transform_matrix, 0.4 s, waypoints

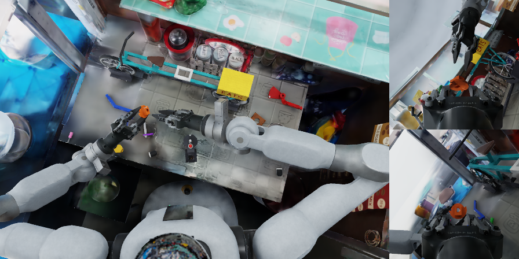R 393 63 220, 35 86 -38, 46 -51 -73, 36. L 408 117 189, 57 -78 26, -27 -48 -84, 43. Camera 160 -41 1182, 17 -1 -98, -6 -100 0
right matrix: 0.819 0.456 0.348 0.393 -0.083 -0.506 0.859 0.063 0.568 -0.732 -0.376 0.220; gripper: 0.036
left matrix: -0.777 -0.272 0.568 0.408 -0.403 -0.478 -0.780 0.117 0.484 -0.835 0.262 0.189; gripper: 0.043

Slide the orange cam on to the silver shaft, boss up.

right matrix: 0.816 0.462 0.347 0.407 -0.079 -0.506 0.859 0.099 0.573 -0.728 -0.376 0.203; gripper: 0.037
left matrix: -0.777 -0.271 0.568 0.409 -0.403 -0.479 -0.780 0.117 0.483 -0.835 0.263 0.190; gripper: 0.029
